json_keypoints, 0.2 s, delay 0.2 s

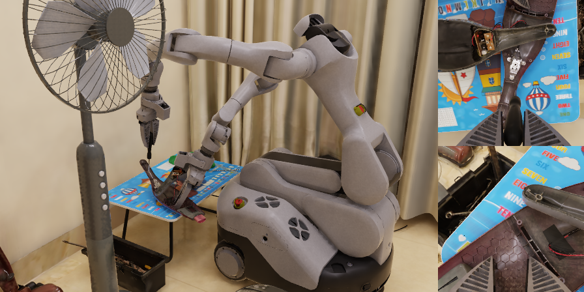R 432 266 22, 36 31 -88, 64 -76 0, 38. L 610 230 230, 19 -10 -98, 4 99 -10, 25. Camera -689 1515 875, 56 -76 -34, -81 -59 0
{"right": {"points": [388.8, 229.3, 128.0, 413.4, 288.3, 22.4, 451.1, 243.7, 22.3]}, "left": {"points": [587.5, 242.6, 347.5, 611.0, 252.9, 228.2, 609.3, 208.0, 232.5]}}

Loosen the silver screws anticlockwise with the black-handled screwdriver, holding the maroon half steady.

{"right": {"points": [388.8, 229.3, 128.1, 413.0, 288.8, 22.4, 451.4, 243.2, 22.4]}, "left": {"points": [578.9, 245.9, 341.6, 597.3, 245.0, 222.6, 591.8, 225.8, 223.6]}}
